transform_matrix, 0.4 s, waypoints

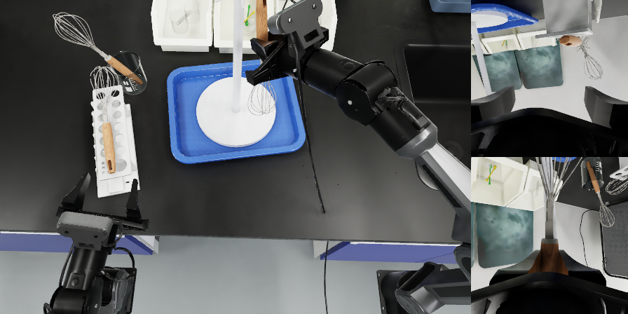R 388 10 326, 71 58 -40, -61 79 5, 21. L 183 297 160, 99 -10 -4, 10 99 12, 86. Camera -39 55 807, 40 0 -92, 1 -100 1
right matrix: -0.341 -0.613 0.713 0.388 -0.207 0.788 0.579 0.010 -0.917 0.051 -0.396 0.326; gripper: 0.021
left matrix: -0.023 0.102 0.994 0.183 0.124 0.987 -0.099 0.297 -0.992 0.121 -0.035 0.160; gripper: 0.086

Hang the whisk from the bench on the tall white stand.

right matrix: -0.340 -0.614 0.712 0.389 -0.207 0.787 0.581 0.012 -0.917 0.050 -0.395 0.324; gripper: 0.000
left matrix: -0.023 0.103 0.994 0.183 0.123 0.987 -0.099 0.297 -0.992 0.120 -0.035 0.160
